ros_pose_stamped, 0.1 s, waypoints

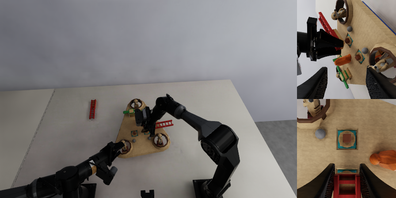R 283 -1 159, -6 45 -89, 99 14 1, 31. L 151 103 223, 61 -62 -50, -27 43 -86, 50. Camera -96 -35 887, 62 0 -79, -3 -100 -3
right_pose: {position: {x: 0.2834, y: -0.0009, z: 0.1589}, orientation: {x: -0.639, y: -0.733, z: -0.156, w: 0.175}}
right_gripper: {position: 0.0307}
left_pose: {position: {x: 0.1513, y: 0.1034, z: 0.2231}, orientation: {x: -0.283, y: 0.818, z: -0.453, w: 0.214}}
left_gripper: {position: 0.0498}

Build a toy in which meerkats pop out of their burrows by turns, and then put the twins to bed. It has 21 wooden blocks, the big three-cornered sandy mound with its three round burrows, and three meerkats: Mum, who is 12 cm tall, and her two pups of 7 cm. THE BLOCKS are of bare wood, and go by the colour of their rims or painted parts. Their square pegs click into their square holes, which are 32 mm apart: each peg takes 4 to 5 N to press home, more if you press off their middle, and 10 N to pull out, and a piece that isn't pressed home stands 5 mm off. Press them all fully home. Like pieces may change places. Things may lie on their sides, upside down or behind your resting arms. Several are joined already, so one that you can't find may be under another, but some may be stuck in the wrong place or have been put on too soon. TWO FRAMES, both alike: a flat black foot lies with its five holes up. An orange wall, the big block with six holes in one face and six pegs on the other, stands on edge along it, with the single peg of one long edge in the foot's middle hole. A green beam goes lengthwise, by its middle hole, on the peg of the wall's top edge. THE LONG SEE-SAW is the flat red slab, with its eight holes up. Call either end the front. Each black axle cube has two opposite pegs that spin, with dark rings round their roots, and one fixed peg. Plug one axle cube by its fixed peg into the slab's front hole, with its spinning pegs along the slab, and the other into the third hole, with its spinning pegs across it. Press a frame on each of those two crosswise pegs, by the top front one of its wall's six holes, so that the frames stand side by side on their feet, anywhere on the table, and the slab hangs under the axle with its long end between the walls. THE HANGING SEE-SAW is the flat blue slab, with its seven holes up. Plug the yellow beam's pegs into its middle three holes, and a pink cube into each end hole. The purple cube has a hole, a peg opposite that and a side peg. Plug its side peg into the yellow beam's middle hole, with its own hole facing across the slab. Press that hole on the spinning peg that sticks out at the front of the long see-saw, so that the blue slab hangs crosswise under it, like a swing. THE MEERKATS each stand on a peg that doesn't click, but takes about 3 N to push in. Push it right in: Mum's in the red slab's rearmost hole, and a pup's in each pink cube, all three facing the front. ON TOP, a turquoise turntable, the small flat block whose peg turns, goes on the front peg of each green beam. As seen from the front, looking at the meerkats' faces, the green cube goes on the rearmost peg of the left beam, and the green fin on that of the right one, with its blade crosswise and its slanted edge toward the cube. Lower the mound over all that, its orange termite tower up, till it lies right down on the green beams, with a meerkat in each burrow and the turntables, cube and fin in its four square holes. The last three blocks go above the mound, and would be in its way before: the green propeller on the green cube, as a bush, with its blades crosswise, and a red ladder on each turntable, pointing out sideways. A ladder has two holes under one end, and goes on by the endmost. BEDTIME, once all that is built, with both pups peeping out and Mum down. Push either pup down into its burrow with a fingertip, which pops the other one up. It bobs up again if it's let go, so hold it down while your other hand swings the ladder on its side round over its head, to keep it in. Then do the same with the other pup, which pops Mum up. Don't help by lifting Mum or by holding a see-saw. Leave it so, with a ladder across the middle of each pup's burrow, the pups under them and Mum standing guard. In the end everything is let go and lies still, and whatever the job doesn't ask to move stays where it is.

right_pose: {position: {x: 0.2827, y: -0.0013, z: 0.1495}, orientation: {x: -0.639, y: -0.731, z: -0.157, w: 0.182}}
right_gripper: {position: 0.0000}
left_pose: {position: {x: 0.1511, y: 0.1032, z: 0.2231}, orientation: {x: -0.288, y: 0.818, z: -0.448, w: 0.215}}
left_gripper: {position: 0.0491}
